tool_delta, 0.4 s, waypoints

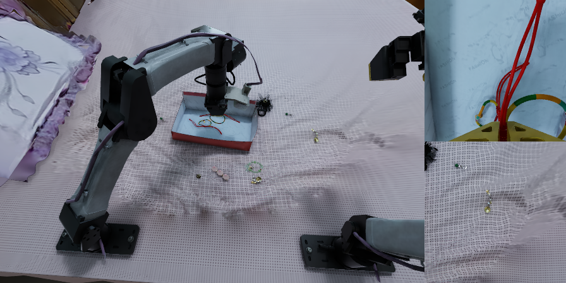R 370 234 324, 4 86 50, 100 -1 -6, 94. L 7 457 453, 4 100 5, -9 5 -99, 4. Camera 548, -2 81 59, 100 3 0

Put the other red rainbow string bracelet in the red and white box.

R500500500500500500501 L497496533497498498496
